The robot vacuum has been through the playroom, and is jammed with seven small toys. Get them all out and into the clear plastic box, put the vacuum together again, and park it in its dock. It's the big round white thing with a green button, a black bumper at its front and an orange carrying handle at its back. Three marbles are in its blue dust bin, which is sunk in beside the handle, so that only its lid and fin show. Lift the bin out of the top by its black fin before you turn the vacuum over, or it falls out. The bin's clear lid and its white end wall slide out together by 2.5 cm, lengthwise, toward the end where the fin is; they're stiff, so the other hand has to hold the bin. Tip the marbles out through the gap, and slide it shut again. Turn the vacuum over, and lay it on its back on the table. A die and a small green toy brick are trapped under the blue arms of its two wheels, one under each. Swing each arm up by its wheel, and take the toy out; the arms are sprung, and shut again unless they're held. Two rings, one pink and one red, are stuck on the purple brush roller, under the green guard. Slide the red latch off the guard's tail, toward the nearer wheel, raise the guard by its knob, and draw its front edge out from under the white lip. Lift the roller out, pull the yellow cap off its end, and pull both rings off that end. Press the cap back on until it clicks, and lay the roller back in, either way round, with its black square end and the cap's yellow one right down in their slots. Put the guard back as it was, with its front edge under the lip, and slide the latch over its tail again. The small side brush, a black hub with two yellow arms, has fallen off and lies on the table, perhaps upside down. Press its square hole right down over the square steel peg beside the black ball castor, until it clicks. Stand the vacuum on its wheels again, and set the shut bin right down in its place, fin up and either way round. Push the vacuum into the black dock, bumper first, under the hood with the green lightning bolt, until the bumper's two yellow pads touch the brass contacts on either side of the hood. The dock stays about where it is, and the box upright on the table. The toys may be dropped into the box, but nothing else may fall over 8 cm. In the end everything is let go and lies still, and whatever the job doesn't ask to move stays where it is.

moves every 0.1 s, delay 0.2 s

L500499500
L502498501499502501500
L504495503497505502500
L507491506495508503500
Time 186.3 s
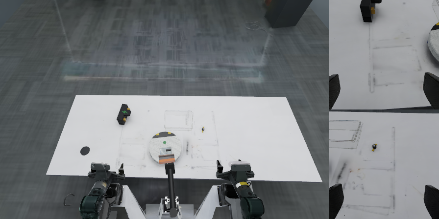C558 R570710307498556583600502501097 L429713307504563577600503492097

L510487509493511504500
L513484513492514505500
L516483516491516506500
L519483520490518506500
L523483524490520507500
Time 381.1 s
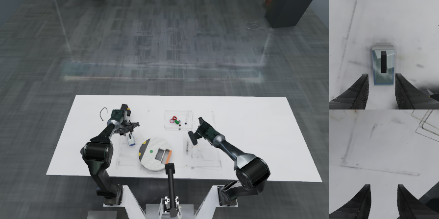C558 R555730356526589538462473589030 L436743361500600500595500532030

R498499502
hold
hold
hold
hold
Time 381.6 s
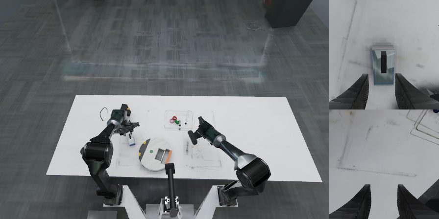C558 R554730357524589539462471588030 L436743361500600500595500532030

L502512501
L503524503500501500500
L503532503
L503533503
L503526502
L504519502
L504511502
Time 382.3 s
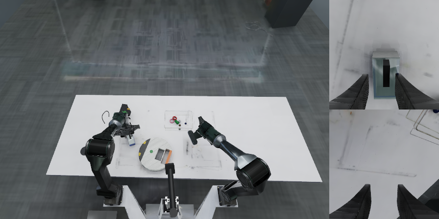C558 R554730357524589539462471588030 L436754361500600499595501532030

L504506502
L504503501
L504502501
L504502501
L503501500
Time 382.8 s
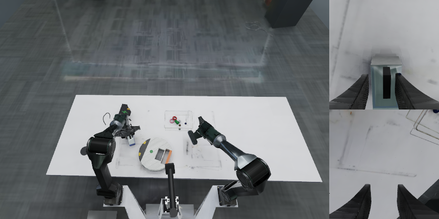C558 R554730357524589539462471588030 L436756361500600499595500532030

L502501500
hold
L501500500500500500470
L501500500500500500470
L501500500500500500484
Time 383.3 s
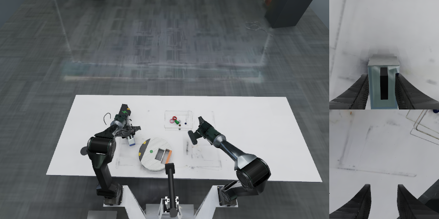C558 R554730357524589539462471588030 L436756361500600500595500531017

L500500500500500500493
L500500500500500500493
L500500500500500500493
L500493500
L500487499
L499483500
L499480501
L499480503
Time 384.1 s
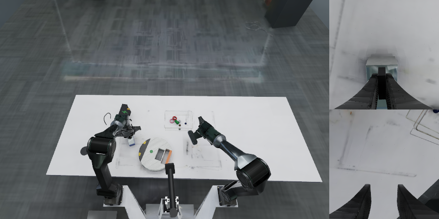C558 R554730357524589539462471588030 L437756361500600499595501531008

L499481504
L499482504
L499482504
L499482504
L498485504
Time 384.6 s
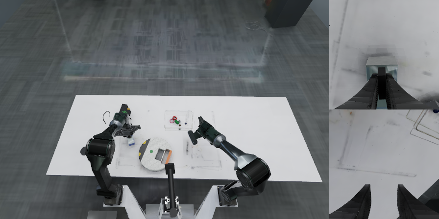C558 R554730357524589539462471588030 L437751360500600498595501531008

L498488504
L499490504
L499490504
L499491504
L499492503
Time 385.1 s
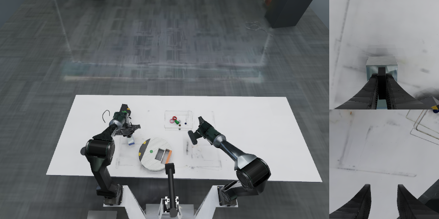C558 R554730357524589539462471588030 L437749361500600498595500531008

L498496502
L498498501
hold
hold
L509490499503503500493
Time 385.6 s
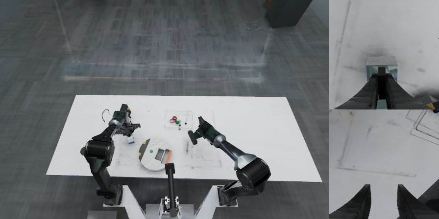C558 R554730357524589539462471588030 L437748361500600500595500531008

L521479497506506500493
L529472495508509500493
L523481494505507500493
L524485491504508500493
L528486488504510500493
L534482487505512500493
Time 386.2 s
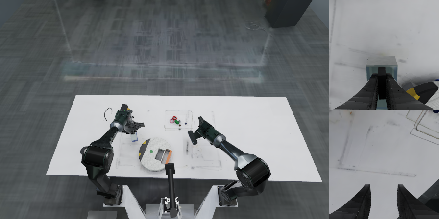C558 R554730357524589539462471588030 L445738361502600509598496522008

L538483484505513500493
L538485482504513500493
L538486482504513500493
L538490479503513501493
L538493477502513501493
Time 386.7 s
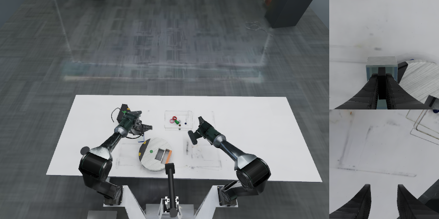C558 R554730357524589539462471588030 L460730355506599516600494503008

L538494476502514501493
L537498474501514501493
L536502472500514502493
L534505472499514503493
L523505480499509503493
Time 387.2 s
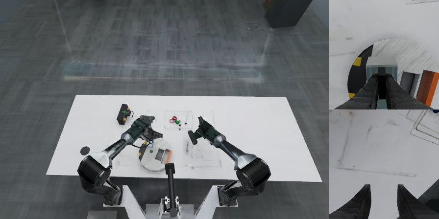C558 R554730357524589539462471588030 L475727345509598517598495482008

L518511483498508503493
L516515485498507504493
L516518485497507504493
L514518486497506504493
L512516489498505503493
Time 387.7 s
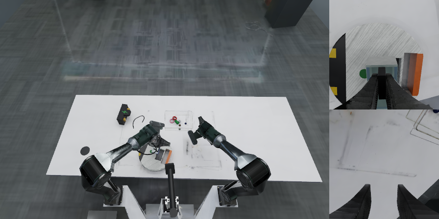C558 R554730357524589539462471588030 L484729337507599514595497470008

L508513492499503502493
L505514496
L503515498
L501517498
L501518498
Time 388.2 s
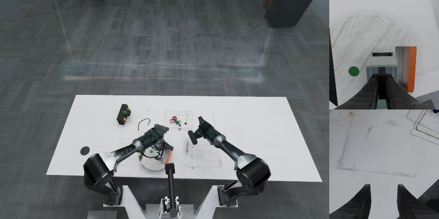C558 R554730357524589539462471588030 L486732334506599513594498466008

L501518498499501502493
L502516498
L501513498
L501511498
L501509498
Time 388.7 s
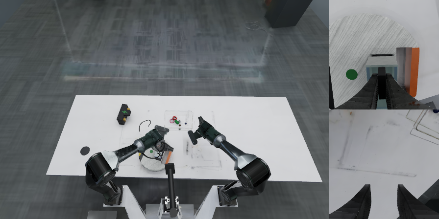C558 R554730357524589539462471588030 L486735334506599513594499466008

L501509498
L501509498
L501508498
L500507498
L500504499
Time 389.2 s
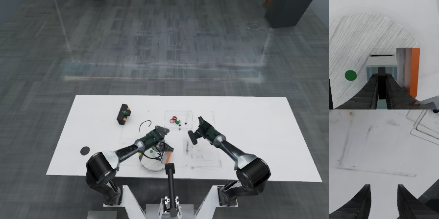C558 R554730357524589539462471588030 L487737334505599512594499466008

L500502499
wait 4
L499503500
L498505500
L499505500
L499503500
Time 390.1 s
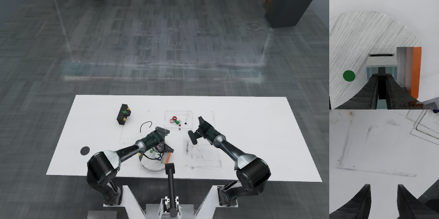C558 R554730357524589539462471588030 L486739334505599512594500465008

L499503501
L500504501
L500505501
L500506501
L499505499
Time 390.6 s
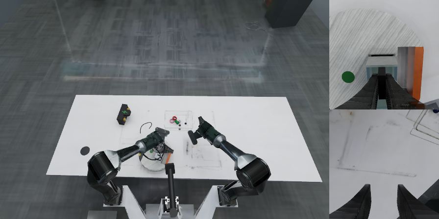C558 R554730357524589539462471588030 L486740334505599512594500465008

L499504498
L499502497
L499501496
L499500497
L499500498
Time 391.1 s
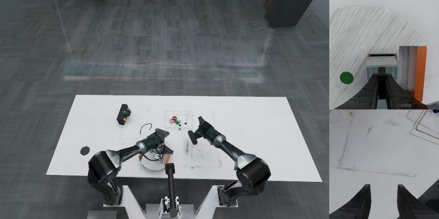C558 R554730357524589539462471588030 L486742333504599512594500465008

L498501498498500500493
L498502499496500501493
L498503500494500502493
L499504500493500502493
L500503501492499502493
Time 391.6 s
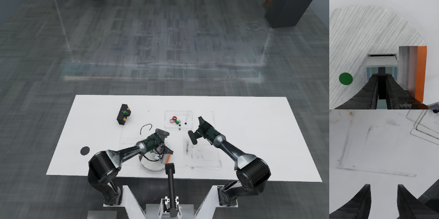C558 R554730357524589539462471588030 L486743333504599511593500464008

L500503501492499502493
L500503501492500502493
L500504501492500502493
L500502501494500501493
L500500500496499500493
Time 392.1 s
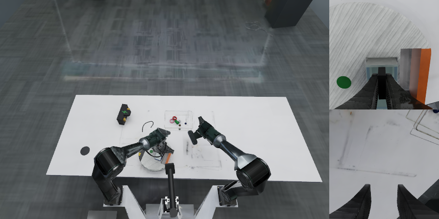C558 R554730357524589539462471588030 L486746334500600503593501464008

L500498500
L500497500
L500497500
L500497500
L500497500
